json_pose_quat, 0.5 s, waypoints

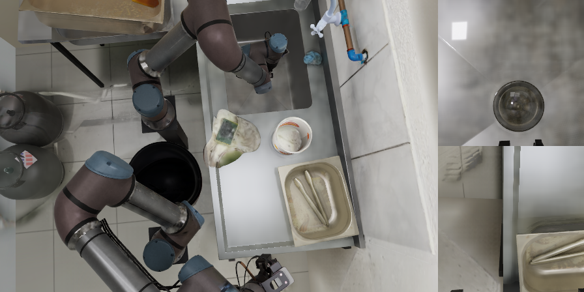R 379 -350 409, 48 1 -88, 0 100 2, 87. L 545 498 -138, 0 0 -100, 0 100 0, 20. Camera 239 -89 1343, 2 15 -99, 99 -10 0
{"right": {"position": [0.379, -0.350, 0.409], "rotation": [0.246, 0.002, 0.969, 0.008], "gripper": 0.087}, "left": {"position": [0.545, 0.498, -0.138], "rotation": [0.002, 0.000, -1.000, -0.001], "gripper": 0.020}}

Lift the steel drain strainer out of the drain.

{"left": {"position": [0.544, 0.499, -0.147], "rotation": [-0.001, 0.000, -1.000, -0.002], "gripper": 0.021}}
